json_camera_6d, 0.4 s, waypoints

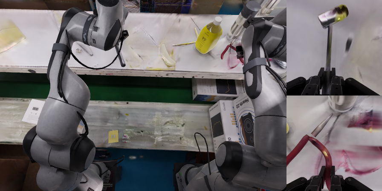R 479 -196 817, 0 17 99, 100 -4 1, 14. L -140 -266 846, -10 8 99, 95 -30 12, 17. Camera 1204, 0 -37 -93
{"right": {"position": [0.479, -0.196, 0.817], "rotation": [-0.040, -0.985, 0.168, 0.999, -0.040, 0.006], "gripper": 0.014}, "left": {"position": [-0.140, -0.266, 0.846], "rotation": [-0.307, -0.950, 0.049, 0.947, -0.300, 0.116], "gripper": 0.017}}

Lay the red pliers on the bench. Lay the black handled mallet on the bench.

{"right": {"position": [0.382, -0.098, 0.782], "rotation": [0.072, -0.987, 0.144, 0.993, 0.057, -0.103], "gripper": 0.000}, "left": {"position": [-0.153, -0.137, 0.803], "rotation": [-0.474, -0.879, -0.056, 0.859, -0.475, 0.191], "gripper": 0.000}}
